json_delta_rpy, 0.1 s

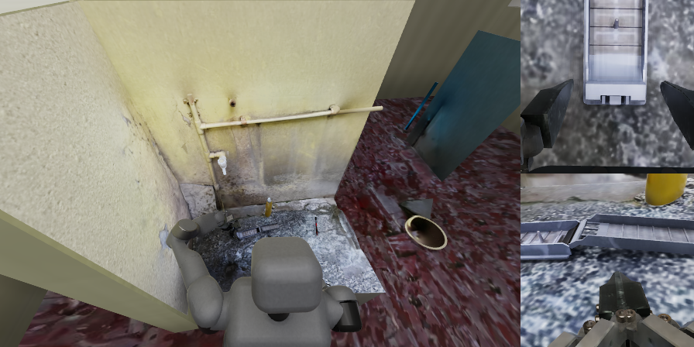R 551 -19 14, 84 39 -37, 42 -91 0, 0. L 555 201 26, 10 -39 -91, -97 -25 0, 71. Camera -127 62 1368, 70 -2 -72, -1 -100 1

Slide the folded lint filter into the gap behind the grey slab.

{"left": {"position": {"x": 0.4, "y": -0.1, "z": -2.1}, "grip": 0.82}}
